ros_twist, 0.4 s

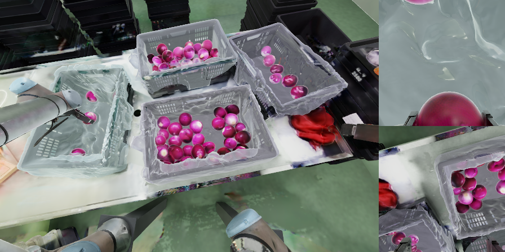R 374 -365 558, 47 3 -88, 1 100 4, 87. L 547 628 115, -1 -18 -98, 50 85 -16, 76. Camera 256 -14 835, 36 5 -93, 7 -100 -3

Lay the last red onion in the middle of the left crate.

right_twist: {linear: {x: 0.000, y: 0.000, z: 0.000}, angular: {x: 0.00, y: 0.00, z: 0.00}}
right_gripper: {position: 0.088}
left_twist: {linear: {x: -0.001, y: -0.013, z: -0.064}, angular: {x: 0.00, y: 0.00, z: 0.00}}
left_gripper: {position: 0.036}
